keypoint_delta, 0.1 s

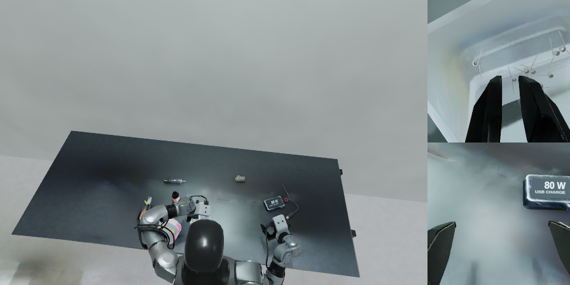R 288 1109 318, -28 62 74, 94 2 34, 82. L -56 1200 374, 25 97 -3, -12 0 -99, 15. Camera 1217, 2 82 57, 100 -2 0

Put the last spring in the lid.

R500500500500500500500500500 L500503499499500511496500482
